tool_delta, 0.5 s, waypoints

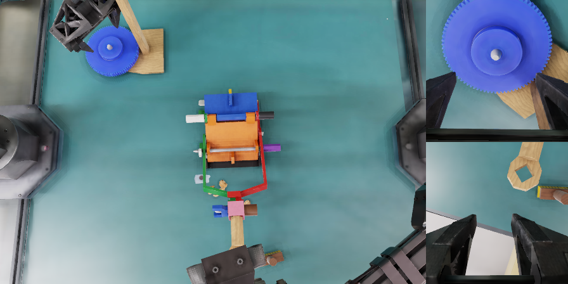R -1 619 -97, -17 94 30, 95 8 30, 31. L -270 704 396, -1 100 2, 68 0 74, 68. Camera 792, -4 97 22, 100 5 0

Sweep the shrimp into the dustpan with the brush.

R457545518499531505499 L499500500500500499500
